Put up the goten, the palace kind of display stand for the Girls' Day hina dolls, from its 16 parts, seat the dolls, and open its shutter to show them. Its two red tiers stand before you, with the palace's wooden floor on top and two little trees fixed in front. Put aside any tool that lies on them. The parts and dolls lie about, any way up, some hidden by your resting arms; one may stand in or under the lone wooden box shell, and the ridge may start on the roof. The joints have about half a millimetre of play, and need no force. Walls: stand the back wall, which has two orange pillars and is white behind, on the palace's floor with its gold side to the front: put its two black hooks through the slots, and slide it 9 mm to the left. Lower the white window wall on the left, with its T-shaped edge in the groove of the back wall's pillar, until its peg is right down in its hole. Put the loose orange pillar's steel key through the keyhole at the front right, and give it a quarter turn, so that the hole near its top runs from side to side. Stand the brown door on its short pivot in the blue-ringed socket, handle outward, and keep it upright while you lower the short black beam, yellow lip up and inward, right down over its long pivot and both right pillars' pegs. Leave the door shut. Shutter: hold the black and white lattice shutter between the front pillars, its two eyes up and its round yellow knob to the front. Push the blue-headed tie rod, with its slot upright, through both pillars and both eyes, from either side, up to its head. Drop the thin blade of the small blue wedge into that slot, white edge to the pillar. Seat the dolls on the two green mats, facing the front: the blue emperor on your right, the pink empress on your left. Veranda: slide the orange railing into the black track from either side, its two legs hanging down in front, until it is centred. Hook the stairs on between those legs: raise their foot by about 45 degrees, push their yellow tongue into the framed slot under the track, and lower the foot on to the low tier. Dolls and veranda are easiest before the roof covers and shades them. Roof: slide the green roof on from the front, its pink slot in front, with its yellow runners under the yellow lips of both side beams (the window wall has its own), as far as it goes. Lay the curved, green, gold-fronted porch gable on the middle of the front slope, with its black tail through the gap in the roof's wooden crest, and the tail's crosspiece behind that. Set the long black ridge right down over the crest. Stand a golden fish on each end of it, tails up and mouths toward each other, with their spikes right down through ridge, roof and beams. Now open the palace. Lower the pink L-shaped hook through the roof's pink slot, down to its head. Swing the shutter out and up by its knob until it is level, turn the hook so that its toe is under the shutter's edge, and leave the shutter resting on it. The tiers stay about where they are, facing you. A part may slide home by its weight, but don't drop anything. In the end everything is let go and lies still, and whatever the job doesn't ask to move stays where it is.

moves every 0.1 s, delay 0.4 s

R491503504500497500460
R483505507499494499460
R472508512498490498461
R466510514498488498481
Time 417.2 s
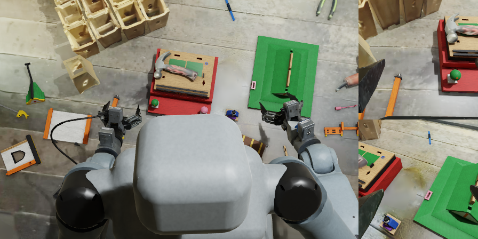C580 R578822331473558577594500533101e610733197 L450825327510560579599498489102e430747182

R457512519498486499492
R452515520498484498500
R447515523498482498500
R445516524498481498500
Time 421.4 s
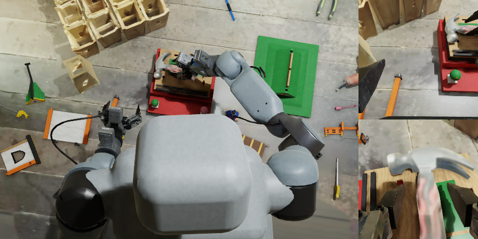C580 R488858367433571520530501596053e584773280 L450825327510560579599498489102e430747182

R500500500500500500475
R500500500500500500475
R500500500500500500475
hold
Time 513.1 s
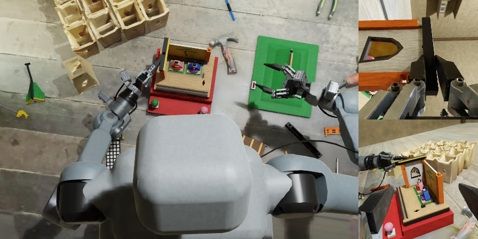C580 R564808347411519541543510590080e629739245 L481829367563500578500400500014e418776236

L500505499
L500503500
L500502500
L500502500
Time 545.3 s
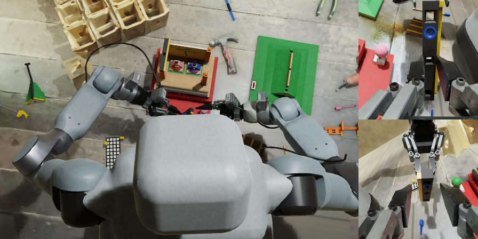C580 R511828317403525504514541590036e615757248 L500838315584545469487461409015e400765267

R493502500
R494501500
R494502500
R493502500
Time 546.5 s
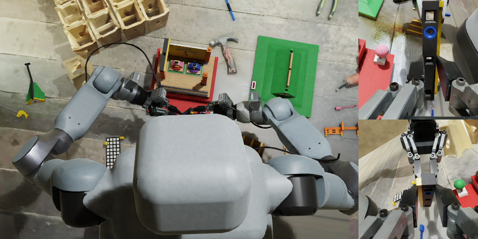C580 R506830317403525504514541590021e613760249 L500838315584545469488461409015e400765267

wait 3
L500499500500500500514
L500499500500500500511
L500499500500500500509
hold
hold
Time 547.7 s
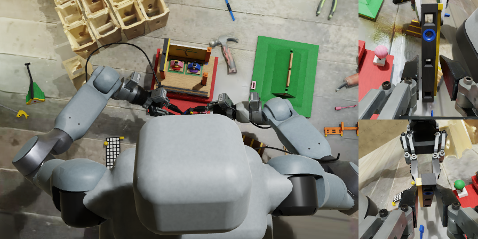C580 R505830317403525504514540590021e613760249 L501838315584545469487461409025e399764267

L472486513501498499540
L467483516502496498540e477480501
R501497497496502500490 L461480520505490496540e470476490
R501494493492504500490 L457480523507486494526
R503491489488507499490 L455478523508481491514
R503488487485509499490 L454477526510477489506
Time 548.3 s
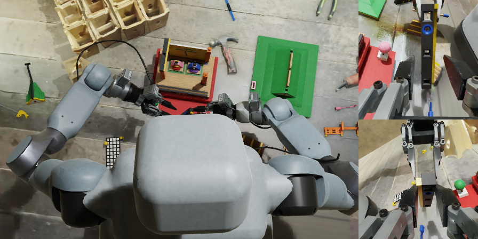C580 R505830317403524504515542590021e613759247 L489831320586543474491462408060e392759264

R503486483481510498490 L450477525510476489500
R503484481479511498490 L448476524509477490500
R504483479478512498490 L450479521508480491500
R503484478476513498490 L453482517507482492500
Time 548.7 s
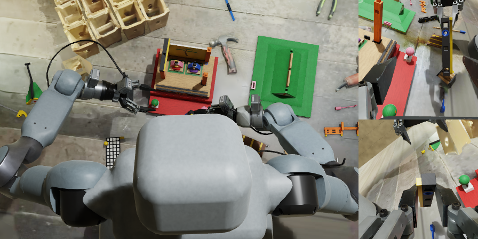C580 R506827313404526509523555580021e616755242 L473823330594533500510473404079e384752256

R503487480476513499490 L461486513505485494500
R503489481477513499490 L466489511504488495500
R504494484476513498490 L476491509503491496500
R503496485476513498490 L481495506502493498500
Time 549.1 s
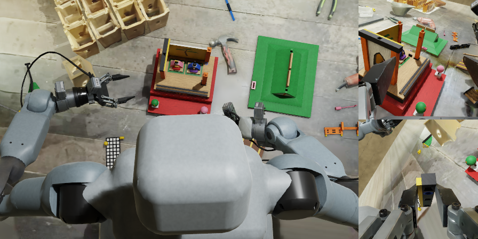C580 R508822305407534517537577552021e621747232 L454812340593517532534481408079e379747244

R503500489476513498490 L490497503502497499500
R503503491476513498490e506488497 L495499501
R503507494476513498490e508490506
R504512494476512498490
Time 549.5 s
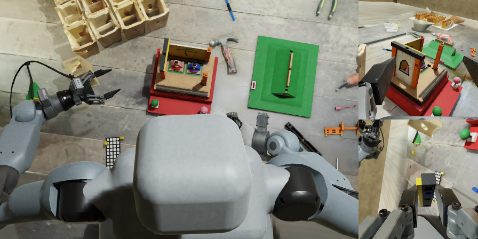C580 R509820298413543521546589508021e624739224 L444808343589510545546483413079e379745240

R502517497476512498490
R503521501476513498490e498508507
R504524506477513498490e498512514
R505530506476513497490
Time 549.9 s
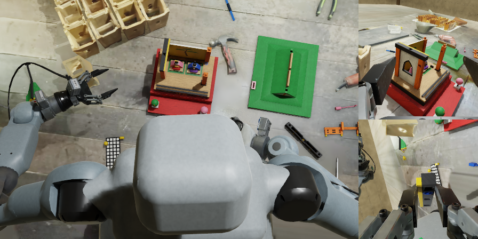C580 R511823296417552521546584472021e624737222 L443808343589510545546483413079e378745239

R504533509476513497490 Le504504496
R504536511476513497490 Le504504496
R505539515477514497490
R504542516476514498490
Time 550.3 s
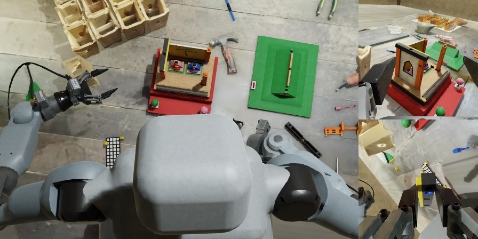C580 R512833296422561516538566435021e622742224 L443808343589509545546484413079e379745239

R504545517476513498490 L500502499
R506547519476513497490
R506545517479512497490e460535512
R505543515482511498490e455534509
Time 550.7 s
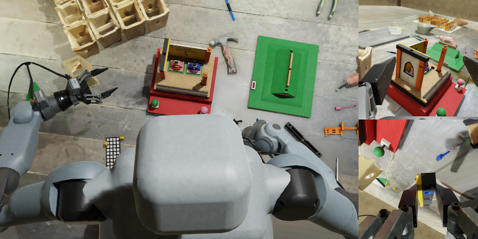C580 R512848300426567508524537410021e613754228 L443808344589509545546484413079e380746239

R504538512487508499490
R506536510493505499490
R504527506496503499490e472515504
R502521502497502499490e470514499
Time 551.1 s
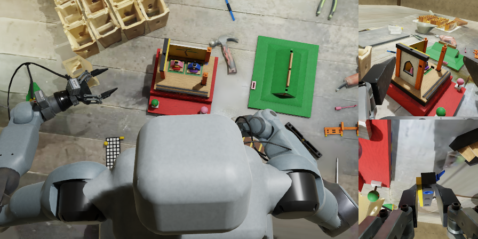C580 R513866305429570498509507401021e601766234 L443808343589509545546484413079e380746238

R501509504
R504504502
R502499503
R501499502
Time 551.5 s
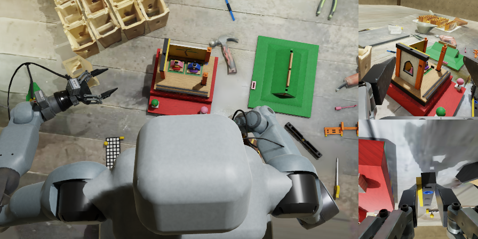C580 R513877308429571497505500400021e590773237 L443808343589509545546484413079e380746238

hold
hold
hold
hold
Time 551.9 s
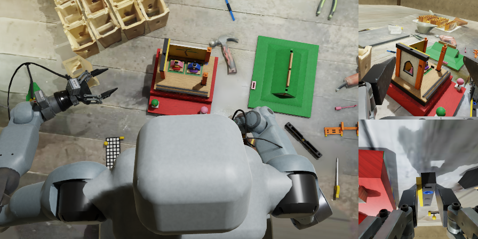C580 R514878308429571497504499400021e587774237 L443808343589509545546484413079e380746238

R500501501
R500504501
R500505501
R500504500e485505497
R499503500e483506496
R499503500
R502504499
R501504498
R500500500
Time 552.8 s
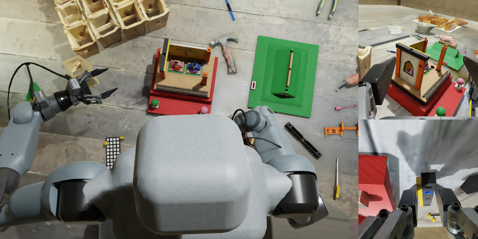C580 R514879308429571497504500400021e584775237 L443808343589509545546484413079e380746239

hold
R500499500
hold
hold
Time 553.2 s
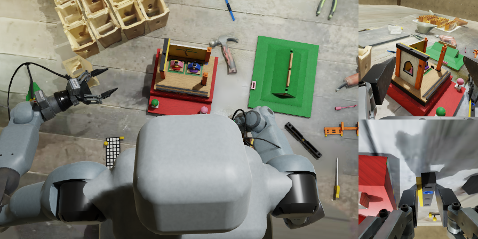C580 R514880308429570497504500400021e583776236 L443808343589509545546484413079e380746239

hold
hold
R500501499500500500514
R500501499500500500514
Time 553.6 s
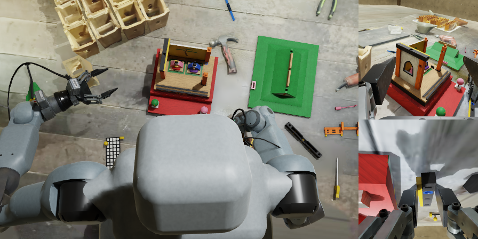C580 R514879309429571497504499400021e583776236 L443808343589509545546484413079e380746239

R500500499500500500512
hold
hold
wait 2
R502491495501499500540
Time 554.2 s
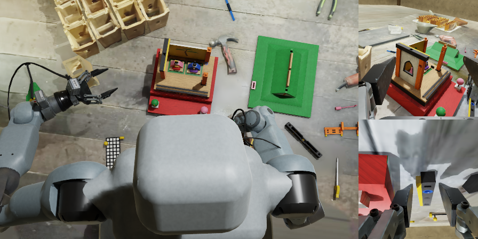C580 R514879308429571497504499400033e583776236 L443808343589509545546484413079e380746239

R503482490501499500540
R508474483504497499540
R511470479507496498526e511484463
R524468473514491494515e520474455
R533466470519486492506
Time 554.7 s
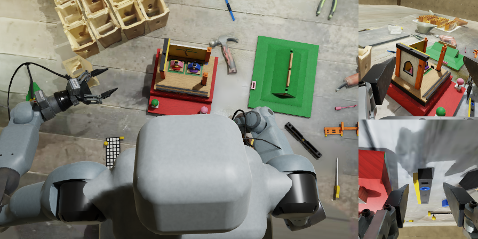C580 R515876306430571497505500400063e585774232 L443808343589509545546484413079e380746239

R540466472521483491500
R538466475522482492500
R536470478521481492500
R534475479520481491500e545444487
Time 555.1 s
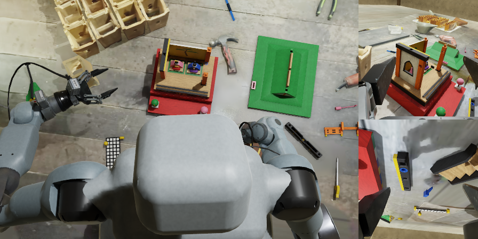C580 R525865296436577501518516403089e593764218 L443808343589509545546484413079e380746239

R532480484520481492500e546444498
R530484482519479492500
R527488484518479492500
R526490488518479493500e533454516
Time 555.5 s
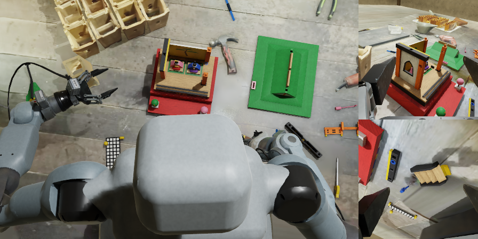C580 R541854288445583511545540421089e608745207 L443808343589509545546484413079e380746239

R526494491518478493500e534458525
R526499490517477493500
R524503490515478494500
R527505494515478494500
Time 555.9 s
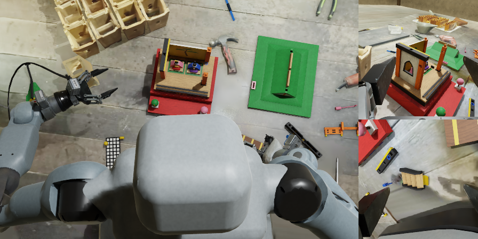C580 R553849283451585520570552452089e622726208 L443808343589509545546484413079e380746239

R527507498516477495500
R527510497515476496500
R527514499514476497500
R527515503515476497500
